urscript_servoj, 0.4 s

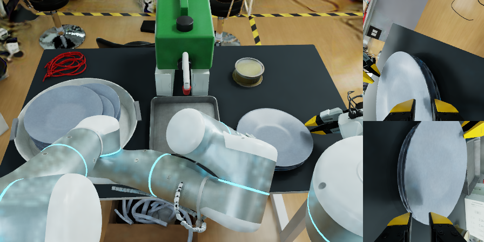R joints -105 91 -53 111 -16 57 -118, 664 -410 57, 27 60 -75, 27 70 66, 24. L joints -11 37 100 123 -27 172 119, 561 -209 58, 24 -63 -74, -47 59 -66, 24. Camera 57 38 845, 63 -2 -78, -2 -100 1
servoj([-1.8360, 1.5862, -0.9190, 1.9356, -0.2772, 1.0034, -2.0526]) # right
rq_move(211) # right
servoj([-0.1846, 0.6385, 1.7405, 2.1463, -0.4647, 3.0087, 2.0758]) # left
rq_move(212) # left

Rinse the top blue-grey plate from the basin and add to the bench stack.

servoj([-1.8738, 1.5790, -0.9132, 1.9076, -0.2654, 0.9568, -2.0565]) # right
servoj([-0.1876, 0.6204, 1.7382, 2.2002, -0.4931, 3.0743, 2.0547]) # left
rq_move(211) # left
